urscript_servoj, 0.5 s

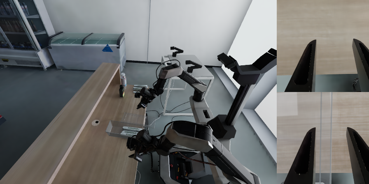R joints 18 138 -70 -25 -12 18, 503 -205 101, 64 4 -76, -7 -99 -11, 27. L joints -18 133 -64 -31 12 -9, 500 204 136, 71 -4 -70, -6 -100 0, 33. Camera 422 538 864, 8 -78 -62, -99 -11 0
servoj([0.3094, 2.4028, -1.2145, -0.4438, -0.2013, 0.3175]) # right
rq_move(190) # right
servoj([-0.3197, 2.3200, -1.1191, -0.5367, 0.2070, -0.1570]) # left
rq_move(175) # left

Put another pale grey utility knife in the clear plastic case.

servoj([0.1195, 2.3551, -1.1023, -0.5221, -0.0876, 0.1756]) # right
rq_move(181) # right
rq_move(174) # left
